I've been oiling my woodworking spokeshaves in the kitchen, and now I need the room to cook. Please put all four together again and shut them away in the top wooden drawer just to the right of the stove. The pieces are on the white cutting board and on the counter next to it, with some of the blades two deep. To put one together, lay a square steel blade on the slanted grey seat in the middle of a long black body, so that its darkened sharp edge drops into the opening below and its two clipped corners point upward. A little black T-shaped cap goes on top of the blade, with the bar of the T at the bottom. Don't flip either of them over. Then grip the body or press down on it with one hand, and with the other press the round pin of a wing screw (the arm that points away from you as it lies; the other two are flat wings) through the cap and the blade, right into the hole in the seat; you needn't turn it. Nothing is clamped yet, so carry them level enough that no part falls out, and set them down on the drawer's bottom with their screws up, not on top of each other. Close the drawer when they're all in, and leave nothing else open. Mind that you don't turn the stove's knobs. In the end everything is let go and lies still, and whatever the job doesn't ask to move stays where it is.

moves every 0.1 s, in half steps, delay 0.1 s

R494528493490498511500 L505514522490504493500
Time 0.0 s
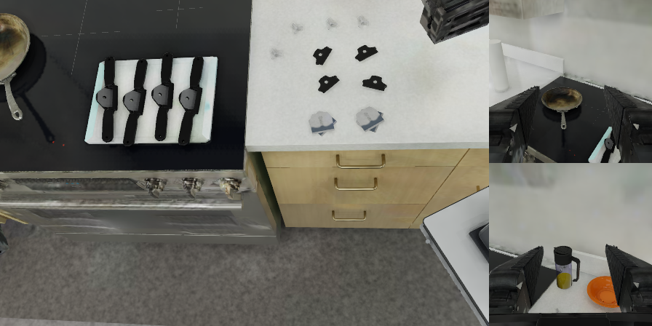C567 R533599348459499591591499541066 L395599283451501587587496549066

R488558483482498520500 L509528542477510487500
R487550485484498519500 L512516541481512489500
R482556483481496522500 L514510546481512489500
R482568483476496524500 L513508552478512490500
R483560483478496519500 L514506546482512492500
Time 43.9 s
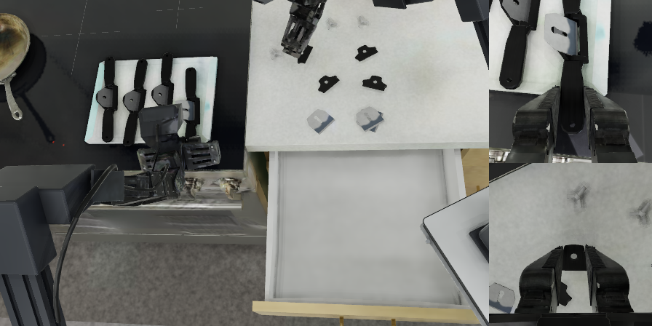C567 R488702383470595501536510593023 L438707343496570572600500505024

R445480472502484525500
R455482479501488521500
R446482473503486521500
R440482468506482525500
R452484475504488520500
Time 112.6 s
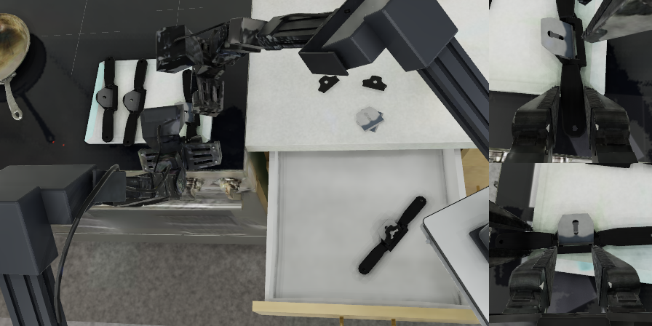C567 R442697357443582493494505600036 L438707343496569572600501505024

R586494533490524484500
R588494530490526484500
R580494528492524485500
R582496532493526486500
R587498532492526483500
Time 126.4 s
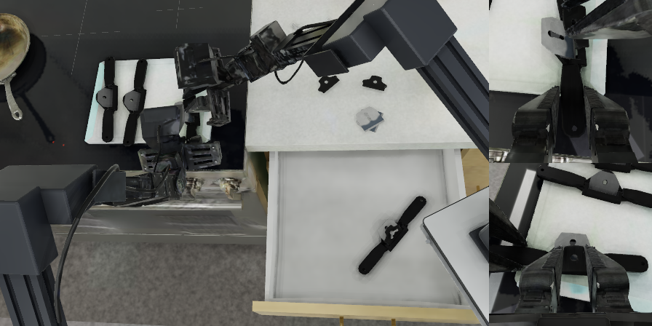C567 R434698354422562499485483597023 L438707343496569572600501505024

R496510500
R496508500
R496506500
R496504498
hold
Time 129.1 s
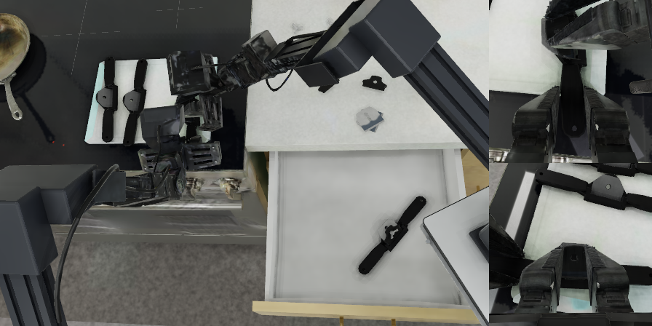C567 R430702354421561499486482597023 L438707343496569572600501505024

R504504506
R504502502497502501500
R504504500
R506504496496502500500
R506504492495500497500
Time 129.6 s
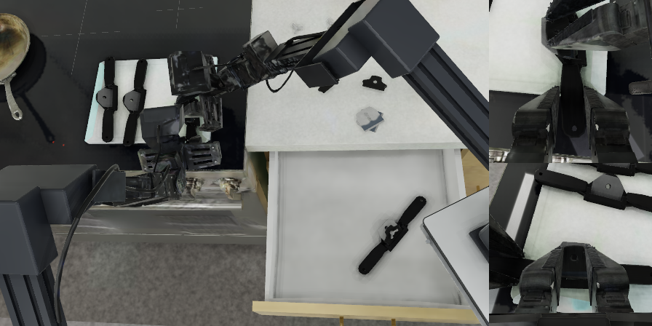C567 R429702354420561499486483598023 L438707343496569572600501505024

R505506494486500496500
R507510499480500495500
R504508502478500496500
R504508502477498498500
R503504503487498499500
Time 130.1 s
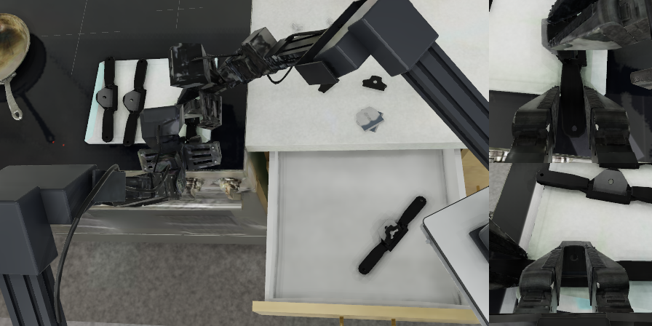C567 R430702354421561492487497599023 L438707343496569572600501505024

R502502501498498499500
R504502502
hold
R504502502
hold
hold
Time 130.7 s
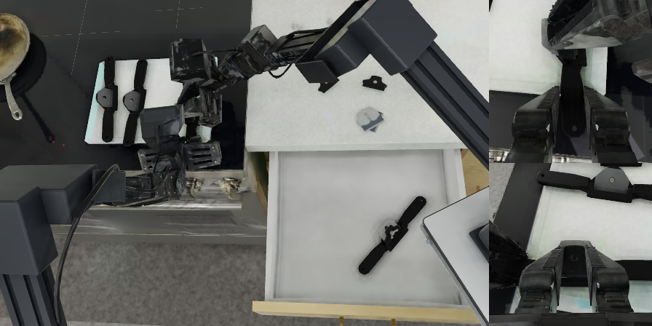C567 R430703354421561490486498599023 L438707343496569572600501505024

hold
hold
hold
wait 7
R498498499500500500514
R498498499500500500513
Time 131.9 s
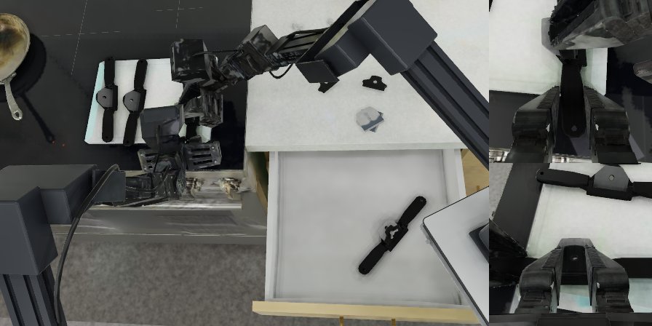C567 R430703354422562491487498599026 L438707343496569572600501505024

R497496501500500500509
R497496501
R497496501
R497496501
R497494503
R497494503
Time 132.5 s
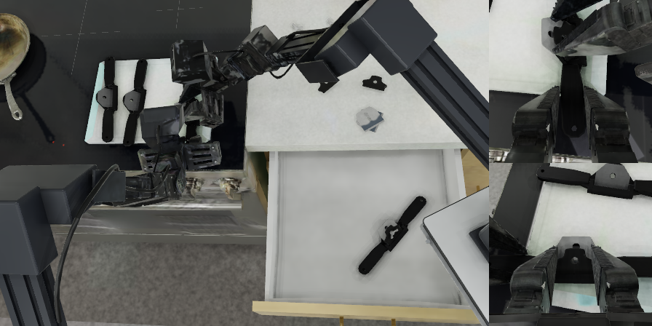C567 R431703354422562491487498599034 L438707343496569572600501505024

R526466510501504498500
R558438518503508493500
R570442535506518483500
R570466553507530475500
R567492555508534473500
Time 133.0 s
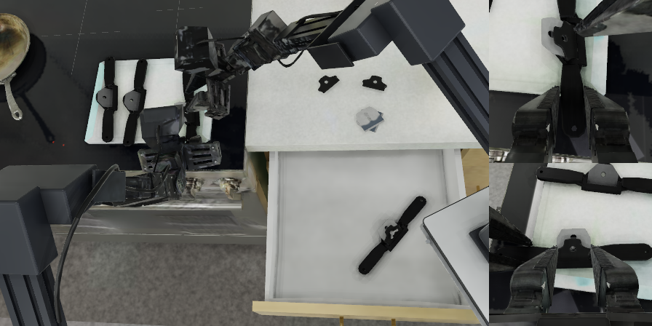C567 R439695357427568499496497600034 L438707343496569572600501505024

R561498553511534472500
R561500553514536475500
R562498555516536479500
R562500555519536482500
R565502555520538485500
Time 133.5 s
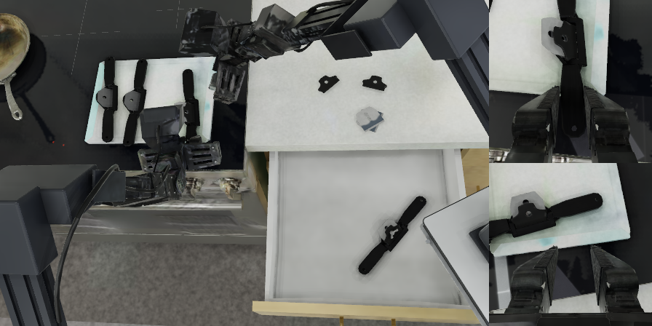C567 R451695368442578523522488597034 L438707343496569572600501505024

R566500557524538491500
R569500561524538496500
R561506548518534495500
R549506538515524500500
R533502529514512504500
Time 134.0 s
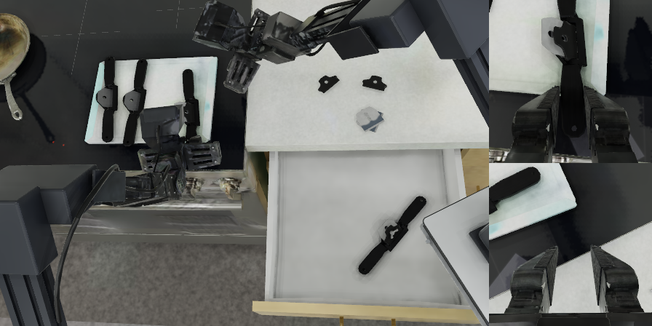C567 R461695378455576547547476585034 L438707343496569572600501505024

R545502541519514507500
R539504534517508501500
R552508544519514507500
R560516550517522515500
R556518541515518511500
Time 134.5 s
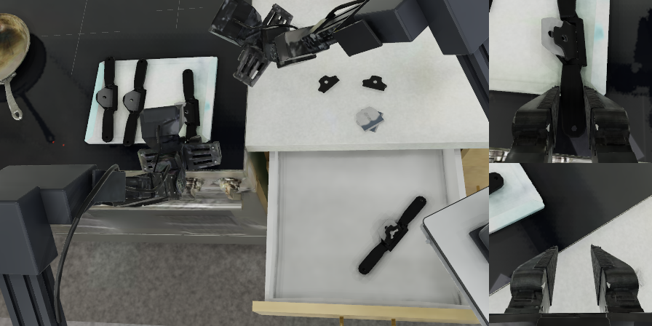C567 R467693386455566561559471575034 L438707343496569572600501505024

R562528542511518514500
R566532544512518521500
R555530534508514515500
R560532537509512519500
R557532538507512528500
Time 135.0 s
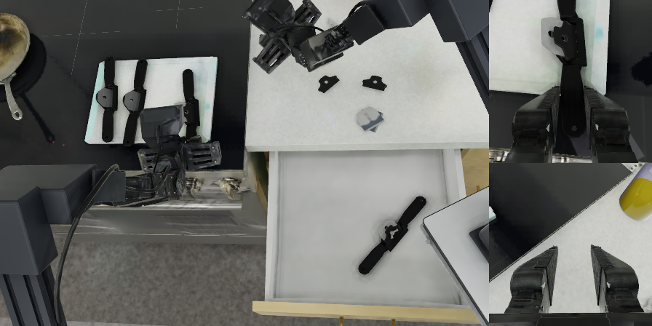C567 R477695396454553571572476565034 L438707343496569572600501505024

R565536541505510536500
R568536543505508533500
R553530529502504523500
R533536515502502514500
R517538510502500510500
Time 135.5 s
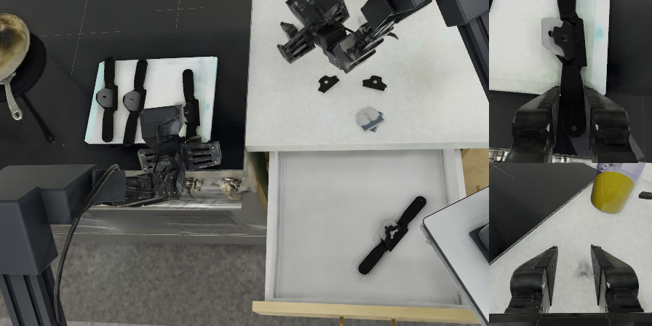C567 R487698403448540576580492559034 L438707343496569572600501505024

R513542506501500507500
R516536508501502507500
R518530508502502505500
R516530508
R516528508500502504500
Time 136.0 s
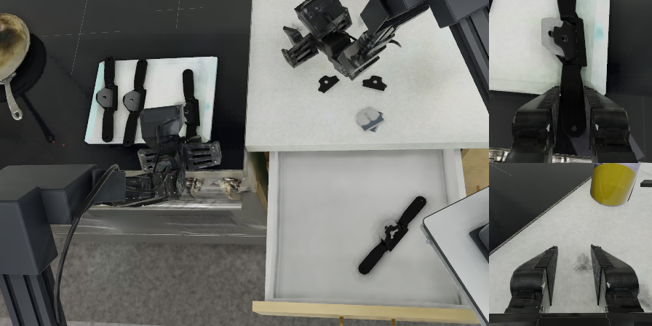C567 R488703404446537576580495559034 L438707343496569572600501505024

R516528508
R516526508502502505500
R515522505
R514516504
R513514501
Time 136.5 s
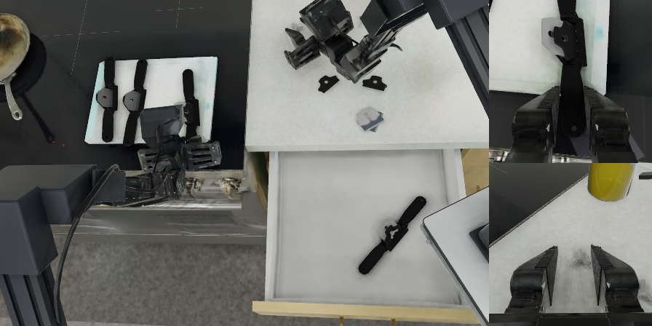C567 R488706405446535576581497559034 L438707343496569572600501505024

R513514501
R511514501
R511514501
R512510503
R506506501
hold
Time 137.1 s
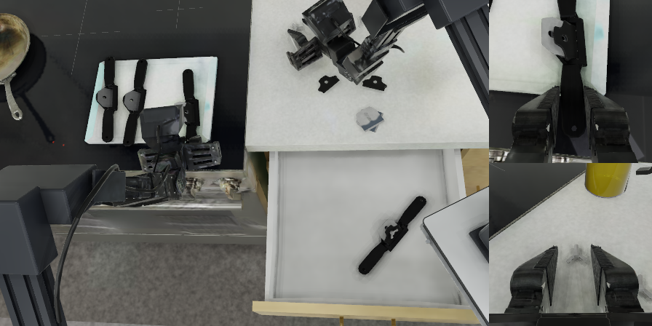C567 R490707405446535577581497559034 L438707343496569572600501505024

hold
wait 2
R501508498
R503514499
R503516499
R504512500
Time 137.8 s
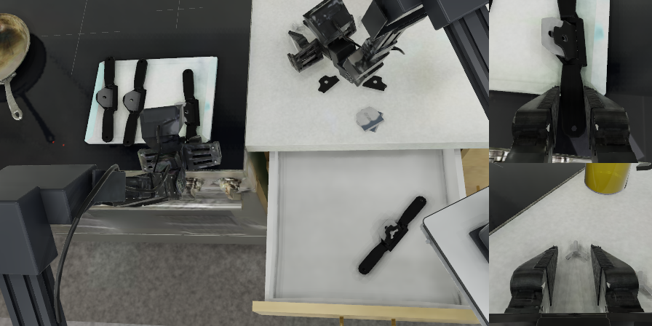C567 R490709405446535576581497559034 L438707343496569572600501505024

R504510502
R504514502
R503510503
R504506502
R503508497
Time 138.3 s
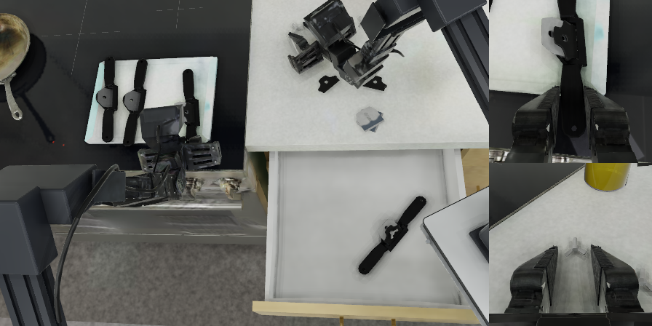C567 R490710405445534577581497559034 L438707343496569572600501505024

R503508497
R503508497
R505508498
R503506497
R503506497
R503506497
R503506497
R503506497
R503506497
R503506497
R503506497
R503504499
R503504499
R503504499
R503504499
R503506497
R503504499
R503504499
R503504499496500498484
R503504499496500498484
R503504499498500499490
R506504501
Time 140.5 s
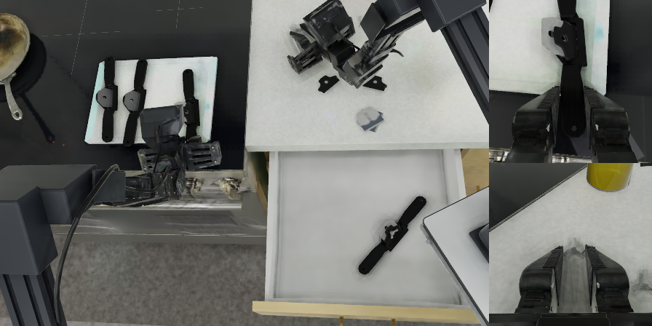C567 R489710405445534576580497559022 L438707343496569572600501505024

R507506499
R507506499
R507480499499502497506
R506454501
R505456503
R497458507
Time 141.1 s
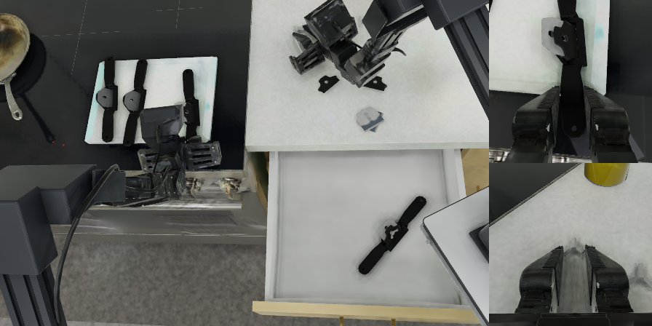C567 R492710404447538575581497558022 L438707343496569572600501505024

R489460510506498505500
R484460510506498505500
R483460512509498504500
R484460510508498506500
R486468507506498505500
